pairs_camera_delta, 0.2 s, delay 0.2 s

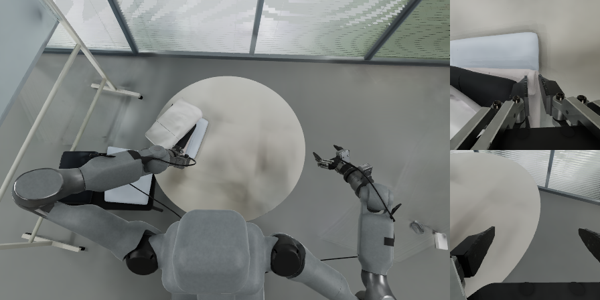R 436 -4 1083, -29 -55 78, 94 -33 12, 100. L -210 18 1184, 11 -7 99, -30 95 10, 14. Camera 1186, 1 -31 -95

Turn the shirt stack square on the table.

L: position x=+0 y=-1 z=+0 rotation rx=+0.4 ry=+0.2 rz=+0.0 grip=+13
